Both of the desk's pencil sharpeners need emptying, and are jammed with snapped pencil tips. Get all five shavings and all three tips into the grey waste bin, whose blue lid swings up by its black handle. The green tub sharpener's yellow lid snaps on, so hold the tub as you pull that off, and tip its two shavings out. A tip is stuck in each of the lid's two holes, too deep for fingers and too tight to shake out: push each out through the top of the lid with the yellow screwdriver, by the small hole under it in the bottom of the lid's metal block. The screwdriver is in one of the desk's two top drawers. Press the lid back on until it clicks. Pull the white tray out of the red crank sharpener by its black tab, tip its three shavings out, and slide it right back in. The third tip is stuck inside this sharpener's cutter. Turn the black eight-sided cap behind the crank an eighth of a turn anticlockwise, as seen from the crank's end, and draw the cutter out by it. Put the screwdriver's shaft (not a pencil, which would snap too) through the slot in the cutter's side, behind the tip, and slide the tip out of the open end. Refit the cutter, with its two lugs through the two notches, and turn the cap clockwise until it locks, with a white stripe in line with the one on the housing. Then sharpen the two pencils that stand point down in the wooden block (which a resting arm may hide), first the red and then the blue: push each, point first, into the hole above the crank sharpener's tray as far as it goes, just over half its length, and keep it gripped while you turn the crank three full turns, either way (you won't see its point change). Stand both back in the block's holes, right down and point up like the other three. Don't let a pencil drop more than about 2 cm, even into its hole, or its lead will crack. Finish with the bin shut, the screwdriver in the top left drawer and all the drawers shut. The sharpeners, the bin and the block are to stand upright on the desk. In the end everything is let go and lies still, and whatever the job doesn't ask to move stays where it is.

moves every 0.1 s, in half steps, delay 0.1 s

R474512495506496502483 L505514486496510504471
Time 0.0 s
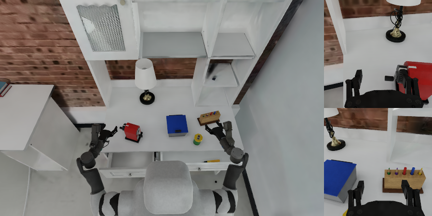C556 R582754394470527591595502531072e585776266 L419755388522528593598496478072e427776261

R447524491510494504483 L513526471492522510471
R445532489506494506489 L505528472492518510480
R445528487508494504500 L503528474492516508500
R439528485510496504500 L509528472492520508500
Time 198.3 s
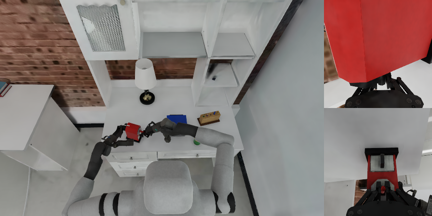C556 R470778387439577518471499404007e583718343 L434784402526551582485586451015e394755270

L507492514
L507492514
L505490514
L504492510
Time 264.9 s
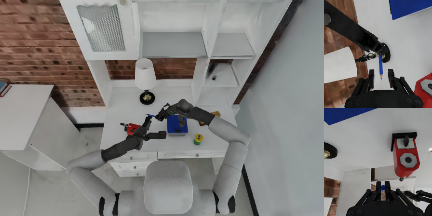C556 R492754403438576518471499404007e594700339 L484746397525550583485586452027e396731313

L509524528
L507520524
L505518522
L505514518
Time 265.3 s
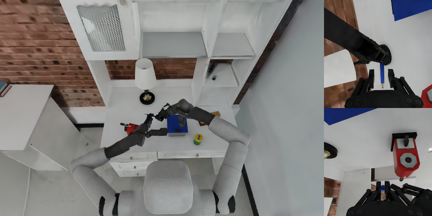C556 R492754403438576518471499404007e594700339 L486749403525550583485586452027e398733315

L504510510e508516500
L502510508e506516498
L504512508
L503510512
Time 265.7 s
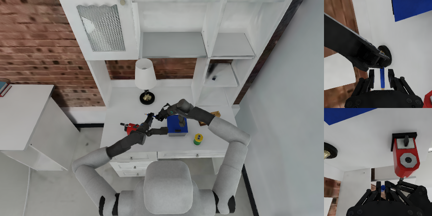C556 R492754403438576518471499404007e594700339 L486751405525551583485586452027e400735316

L505510512
L502510510
L502508504500500500473
L500506500500500500473
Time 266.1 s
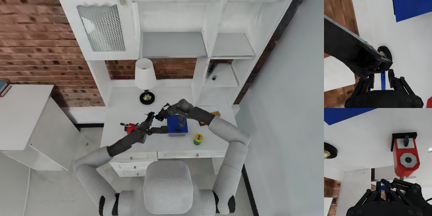C556 R492754403438576518471499404007e594700339 L487752407525550583486586452022e401736316

L500504498500502500483
L500500500500502500493
L500500500500500500493
L500500500500500500493
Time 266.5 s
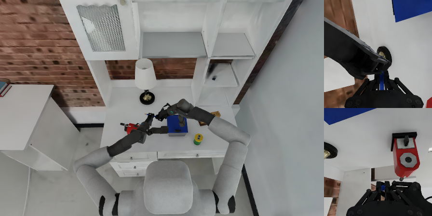C556 R492753403438576518471499404007e594700339 L487753407525550583485586452008e401736316

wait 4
R500500500500502500517
R500500500500502500517
R498500500500500500514
R498496498
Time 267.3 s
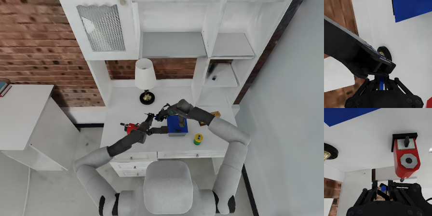C556 R493754403439577519470499405022e594700339 L487753407525550582485586452007e401736316

R498496500
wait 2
R516478495
R530458491
R538446492
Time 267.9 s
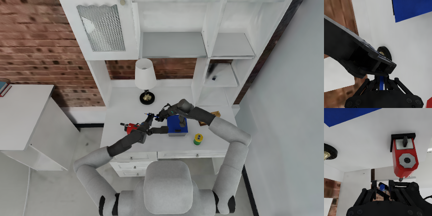C556 R494752402439577518470499405023e595699338 L487753407525550582485586452007e401736316

R536444490
R522466493472536509500
R506484498445572517500
R498500496433582521500
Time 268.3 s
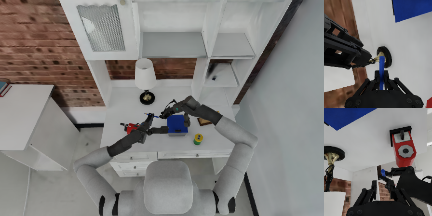C556 R500744401439577519455486412023e600697336 L487753407525550582485586452007e401736316

R500498498427590524500e498470496
R506502498415602524500e500446492
R514506499401618523500e500448492
R520512497389630523500e500462492 L504498500510508508493
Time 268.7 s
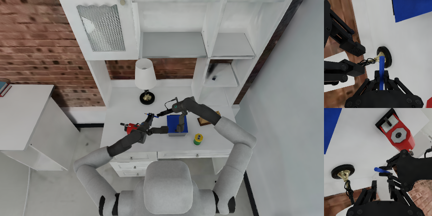C556 R497742401435573520430453446023e599698336 L487753407525550582485586452007e401736316

R523516489379636526500e502480494 L506494502523516517493
R525520481373636526500e504496496 L508502498525518521493
R521522473375628528500 L508502498523518519493
R513516471387616528500 L510502498523518519493
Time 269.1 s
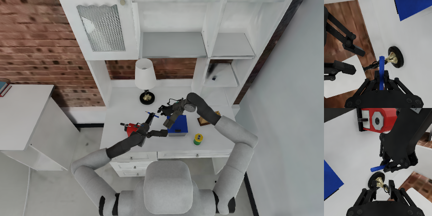C556 R499742404437574523433433532023e600696336 L488750408530540587472590468007e399736314

R505510480405604527500 L510500500525518521493
R510490490441568523500 L512500497523520521493
R516474497473534519500 L510498500523518521493
R520466503485526519500 L508494502525518519493
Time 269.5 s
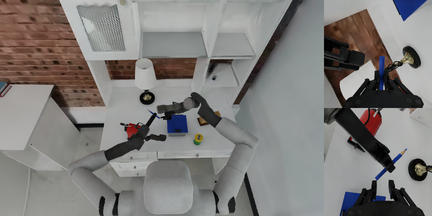C556 R501743401437575520482461590023e602699335 L491749408537528588456589490007e396734311

R520468501487526519500e529524483 L512496501525518519493
R520468499487524519500e529526483 L510498504525516521493
R518466499485524521500 L512496501525518521493
R518466501485526519500 L512494501525518521493
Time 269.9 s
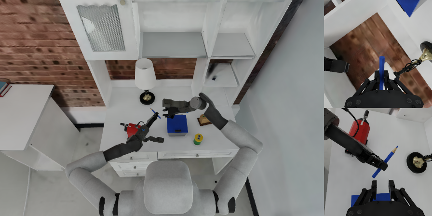C556 R505736402431569524504470595023e607702331 L494746408546517587444582513007e394733310

R520468501485526519500 L510494504525518521493
R518468501487524519500 L512494503523518519493
R520468501487524519500 L510494504523516519493e498500498
R520466499485524519500 L512492503525516521493e500500500
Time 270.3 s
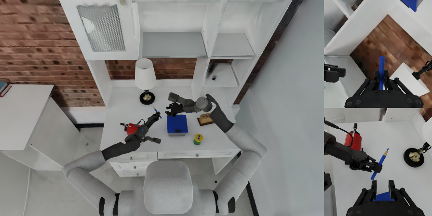C556 R509730402428562531525483595023e612706327 L497744408556508583436568536007e393731309

R520466501485524519500 L514492503525518521493
R520468501487524519500 L514492503525518519493
R520468501487526519500 L514492503525518519493
R512480499492514510500 L516492503525518521493
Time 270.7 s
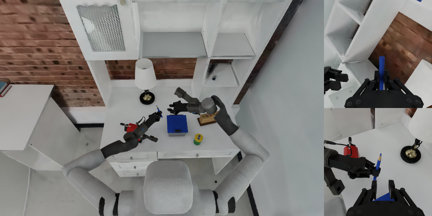C556 R513723403426556538544497590023e615709324 L500742408565502576434550556007e393730310

R504492498 L516490503525518521493
L518488503525518521493
L516490503525518519493
L510494502515510511493
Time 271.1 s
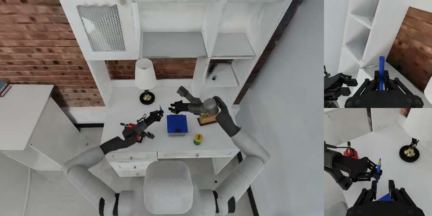C556 R514722403426555539547500588023e616710323 L504739408575499566437529572007e394728312

L508496502512508509493
L514494499517512513493
L512494501515512513493
Re504484496 L512494501515512513493
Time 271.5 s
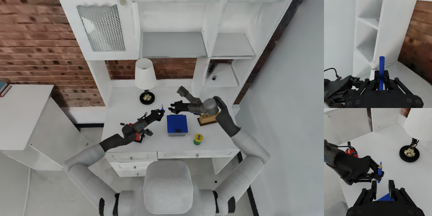C556 R514722403426555539547500588023e616710323 L506738408580499560441515579007e394726314

Re504482496 L514494501517512513493
L512494503517512513493
L508496502510506508493
L502498502
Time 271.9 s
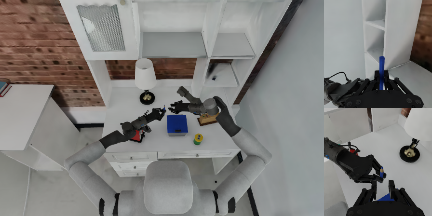C556 R514722403426554539547501588023e617708323 L508737408585500553447501585007e396725316

hold
hold
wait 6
R482514509
R467526518
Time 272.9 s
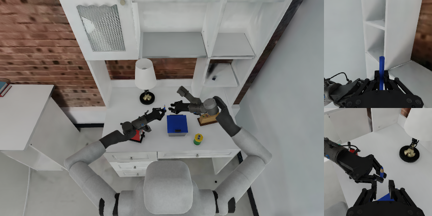C556 R514722403426554540547500588023e616708323 L508737408585500553447500585007e396724316

R467530514
R477526513
R479522513
R481520511
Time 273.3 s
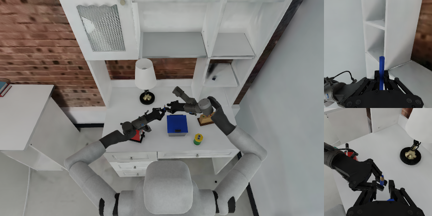C556 R508726406426554539547500588023e613709326 L508737408585500553447500585007e396724316

R484516509
R490512504
R490512502
R490510504
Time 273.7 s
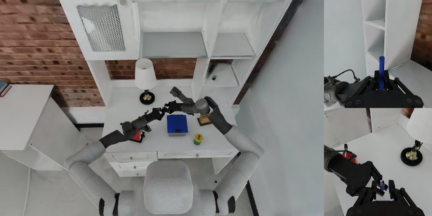C556 R505728408426554539547500588023e611710328 L508737408585500553447500585007e396724316

R488512505
R488512507
R490512504
R494508502498500500476
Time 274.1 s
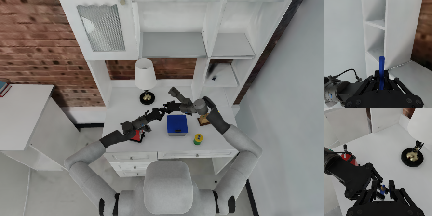C556 R503730408426554539547500588023e610711329 L508737408585500553447500585007e396724316

R498504502498500500476
R500504500500500500487
R500504500500500500493
R500504500500500500493
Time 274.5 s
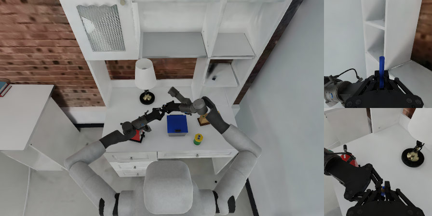C556 R503730409426554539547501588007e609711330 L508737408585500553447500585007e396724316

R500502500500500498493
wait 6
L500500500500500500519
L500500500500500500519
L500500500500500500516
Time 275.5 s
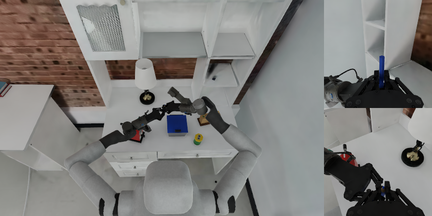C556 R503731409426555539547500588007e609711330 L508737408585500553447500585015e396724316

hold
hold
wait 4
R525502515
R551502530500502502493
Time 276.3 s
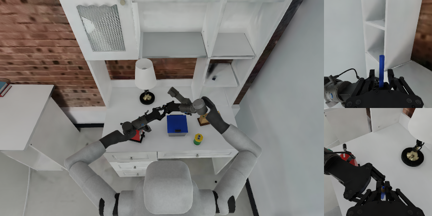C556 R503731409426555539546500589007e609711330 L508737408585500553447500585025e396724316

R547502528
R549506516500508500493 L500476500
R559512509500512500493 L500452500
R546512508500510498493 L498456502
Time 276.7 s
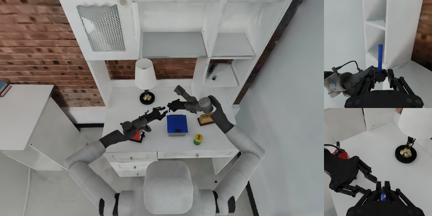C556 R513732414427554542550500586007e613711327 L509735408585500553447501585025e396724316

R542512502500510500493 L492476500498498498500
R556516501500514500493 L488490499
R574522504500518500493e532524460 L486486499496498498500
R542512500500510500493e517520477 L490490500
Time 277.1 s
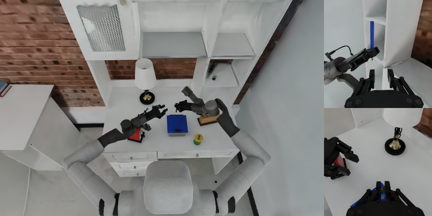C556 R525735415432554549558500581007e618712321 L508730407585500553447503585025e394722315

R542512500498510500493 L480488493492496496500
R556514503500514500493 L465488484486492495500
R574522506500518500493 L455486482484490495500
R542514500500510500493 L471490489492494496500
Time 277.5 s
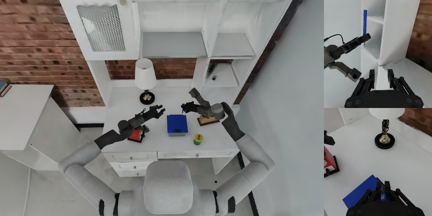C556 R536738416437554555566500575007e622715315 L503728405583502556444511582025e391720311

R542512500500510500493 L469490487490494496500
R554514501500514500493 L461488482484492493500
R574522504500518498493 L451484480482490493500
R542514500500510500493 L469490487490494496500
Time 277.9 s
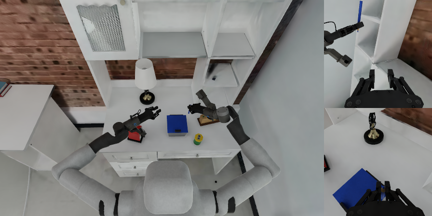C556 R547741417443555561573500568007e626715309 L496726402580505559441522578025e387718305

R544512502500510500493 L469490487490494496500
R556514503500514500493 L463488484484492495500
R574520504498518500493e514510465 L455484482484490493500
R542514500498510500493e507512480 L471488489492494496500
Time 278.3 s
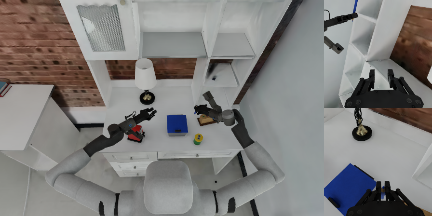C556 R558743418449555566579500561007e629715304 L490724399578508562439532572025e384716299

R544514502500512500493 L488496497
R558516505500516500493
R574522504500518500493
R544512502500510500493
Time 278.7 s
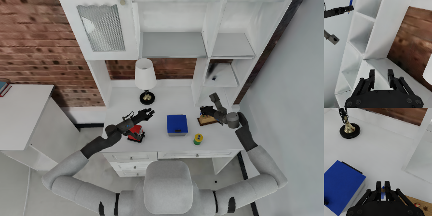C556 R569746419455555571585501553007e630716299 L487723398577509563438534571025e382715296

R548514502500512498493
R558516503500514500493
R572522504500518500493
R546516502498512500493
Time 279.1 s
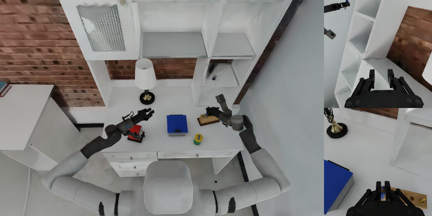C556 R580749420462554575589500545007e632716295 L487723398577509564438534570025e382715296

R546516502498512500493
R560518503500514500493
R576524504500518498493
R546516502498512498493
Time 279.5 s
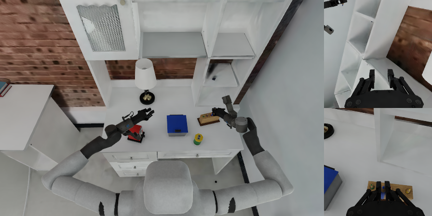C556 R591752421470554579593500536007e633715292 L487723398577509564438534570025e382715295

R536514504498510500493
R542514506500510500493
R535518518500510500493
R517520529498506500493
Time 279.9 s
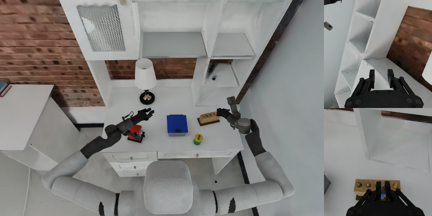C556 R600754422476554580596500528007e633715291 L487723398577509564438534570025e382715295

R498516534e488528533
R493510530e487526529
R491506524
R495508518
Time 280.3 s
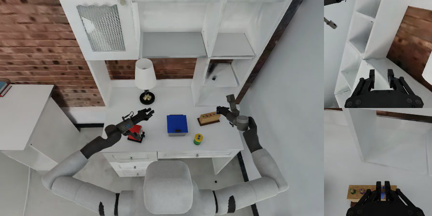C556 R600757428478555580596500527007e631719296 L487723398577509564438534570025e382715295

R497506514
R497502512
R496506508
R498510506
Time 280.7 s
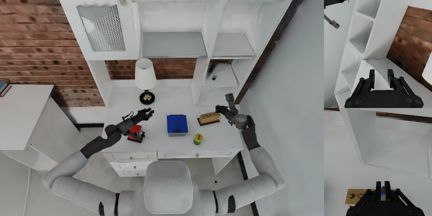C556 R599759431478555580596501526007e630720299 L487723398577509564438534570025e382715295

R498514504
R498512502
R498508500
hold
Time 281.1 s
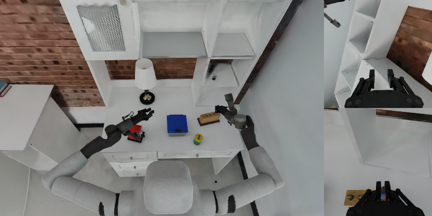C556 R599760432478555581596501526007e629721300 L487723398577509564438534570025e382715295

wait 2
R498508498
R496512498
R496514498
R498514498
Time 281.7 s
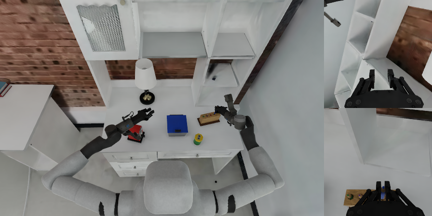C556 R599762432477555580596501527007e629721300 L487723398577509564438534570025e382715295

R498516498
R500512498
R502510500
R504510502
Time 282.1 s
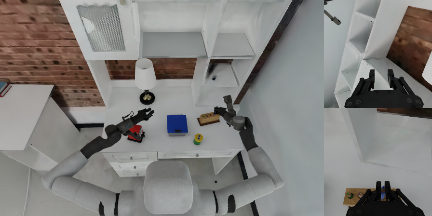C556 R599764432477555580596501527007e629722300 L487723398577509564438534570025e382715295

R504514502
R504512502
R502514500
R498516500
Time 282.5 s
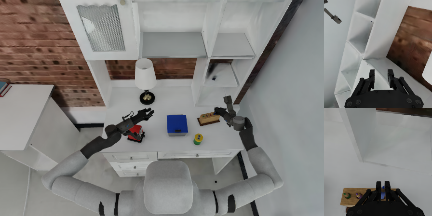C556 R599766432477555581596501527007e629723300 L487723398577509564438534570025e382715295

R498514500
R500514500
R500516500
R500518500
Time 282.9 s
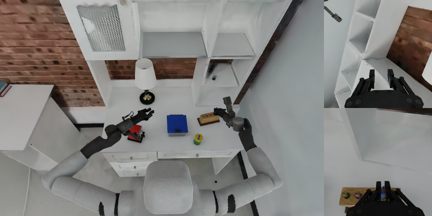C556 R599769432477555581596501527007e629723301 L487723398577509564438534570025e382715295

R500516500
R500514498
R500514498
R500516500
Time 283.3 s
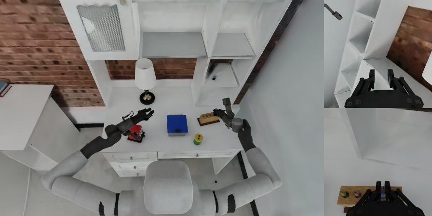C556 R599772432477555580596501527007e628724301 L487723398577509564438534570025e382715295

R500518500
R500516500
R500516500
R500512500
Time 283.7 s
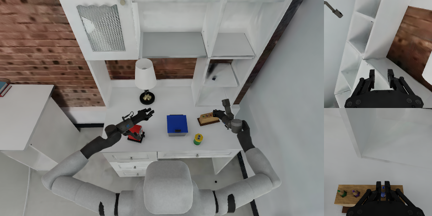C556 R599775433478555581596500527007e628725301 L487723398577509564438534570025e382715295

R500512498
R500514498
R500518498
R500518500
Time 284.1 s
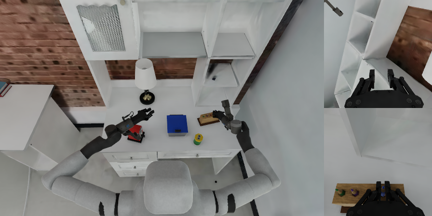C556 R599777432477555581596500527007e628726301 L487723398577509564438534570025e382715295

R500516500
R500512500
R500506498
hold
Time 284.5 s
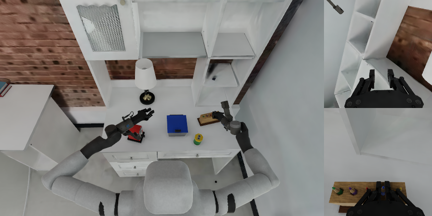C556 R599780432478555580596501527007e627726302 L487723398577509564438534570025e382715295

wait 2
R500500500500500500514
R500500500500500500510
R500500500500500500508
hold
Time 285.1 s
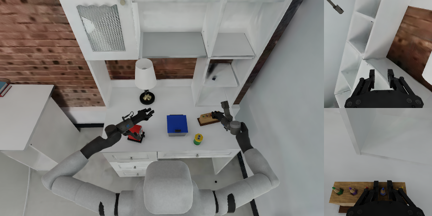C556 R599780433477555581596501527017e627726301 L487723398577509564438534570025e382715295

hold
hold
R505486480
R512470459
R514448457
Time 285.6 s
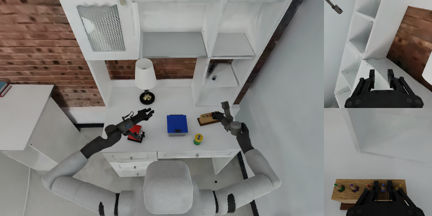C556 R600778430477555580596501527017e629725299 L487723398577509564438534570025e382715295

R510434461
R506424466
R509416470
R503446484
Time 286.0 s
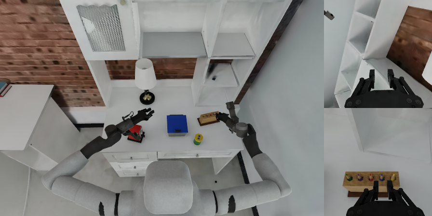C556 R602767421478556580596501526017e633719291 L487723398577509564438534570025e382715295

R500476498
R496496502
hold
R498496502
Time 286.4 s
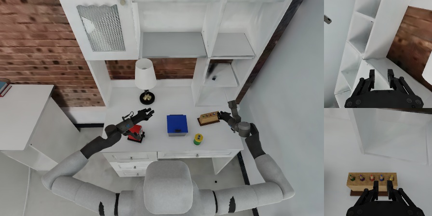C556 R602762420478555580596501527017e633716289 L487723398577509564438534570025e382715295

R500496502
R500496502
hold
hold
